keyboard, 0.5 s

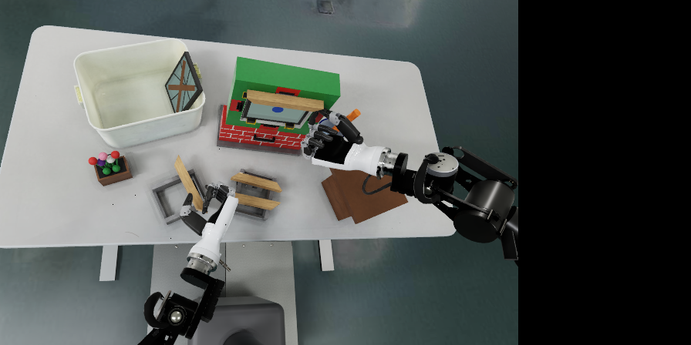R 221 515 315, -34 -15 93, -31 95 4, 0, tips -61 130 171, -70 155 189, -67 123 143, -86 121 132, -107 126 124. L 3 663 169, -49 54 68, 85 11 52, 33, tips 31 112 191, 33 180 200, 40 128 150, 61 130 141, 82 136 135. Camera 748, 19 93 31, 98 -20 0

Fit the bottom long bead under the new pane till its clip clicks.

R> r1 w5 L> z5
